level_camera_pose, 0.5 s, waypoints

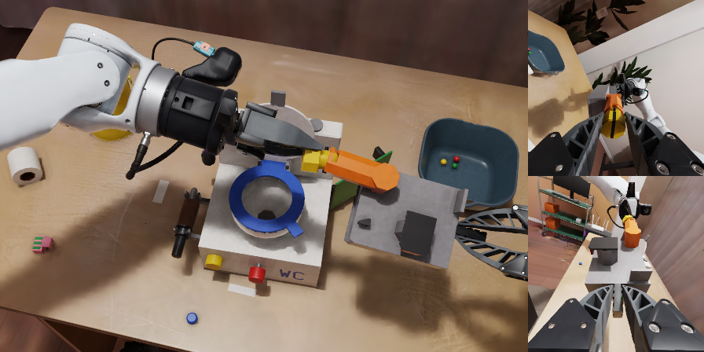R 225 569 264, -83 38 40, 27 -35 90, 12. L 45 510 332, 95 14 -27, 3 -93 -37, 30. Camera 809, 0 86 51, 100 0 0
R556642316417538540527465590012 L511628333595514473503407463030

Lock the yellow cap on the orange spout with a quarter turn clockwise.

R556642316417538540527465590000 L511628333594516470505406466025
